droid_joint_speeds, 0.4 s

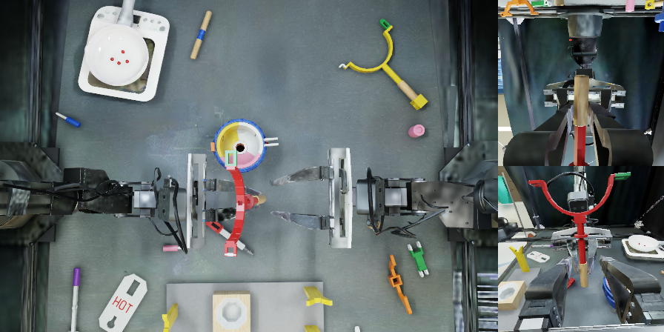R joints 0 -3 59 1 -58 -1, -8 -40 191, -1 100 1, 100 1 0, 37. L joints -2 12 51 -3 -65 2, -10 -4 151, -1 -100 0, 100 -1 1, 13. Camera 0 7 849, 7 0 -100, 0 -100 0

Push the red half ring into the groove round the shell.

[0.03, 0.09, -0.09, 0.03, -0.02, -0.05, 0.39, 0.01, 0.00, 0.00, 0.01, 0.01, -0.01, 1.00]
